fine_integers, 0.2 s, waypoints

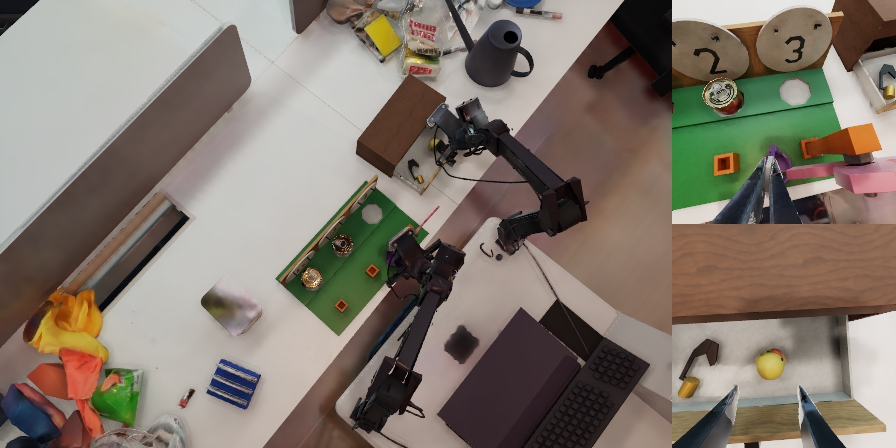R 307 -387 85, 43 1 -90, 2 -100 0, 48. L 209 -60 115, 70 -14 -70, -19 -98 0, 4. Camera 152 249 1498, 16 -18 -97, -76 -65 0
30730,-38680,8471,-30629,-293,-6843,4763,20902,-6044,11532,28160,-2763,11770,389

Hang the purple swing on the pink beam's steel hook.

30726,-38686,8495,-30621,-291,-6838,4870,20927,-6043,11542,28156,-2753,11788,1574
